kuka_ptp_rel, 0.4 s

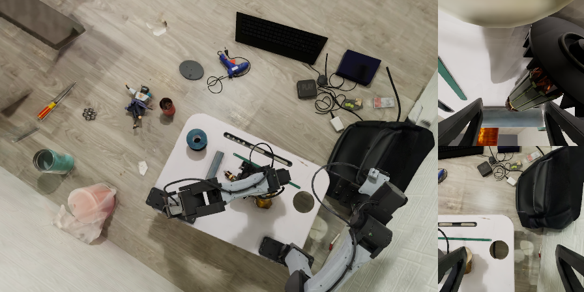R joints -13 78 99 -83 -6 -10, 283 -275 566, 47 0 -88, -2 -100 -1, 97. L joints -52 109 72 -71 -13 37, 191 46 300, -1 38 -92, -100 1 1, 69. Camera 112 92 1595, 12 5 -99, 40 -92 0

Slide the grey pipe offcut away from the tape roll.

R: GRIP(98.1)
L: PTP_REL {A1 -1.34, A2 -0.46, A3 10.30, A4 -10.93, A5 0.39, A6 -1.58}
L: GRIP(70.1)
